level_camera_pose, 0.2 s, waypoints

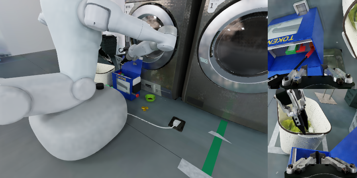R -129 407 1208, -47 58 66, 65 -29 71, 6. L -212 406 1239, 57 79 24, -54 13 83, 29. Camera 728, 0 49 87, 100 0 0
R468602552453558566565471571006 L447602560557579524446513583029

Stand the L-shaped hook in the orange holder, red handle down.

R467605551453559565564472571000 L447602560557579524447513583030
